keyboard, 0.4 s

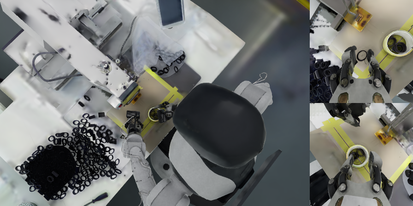R 14 1249 150, -81 58 -3, -18 -20 96, 46. L -117 1252 111, -8 72 69, 99 14 -3, 30. Camera 1313, 0 99 16, 100 0 0

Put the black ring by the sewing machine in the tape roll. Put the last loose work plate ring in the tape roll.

R> d26 r4 w46 k2 e7 l5 L> d21 r2 w10 x21
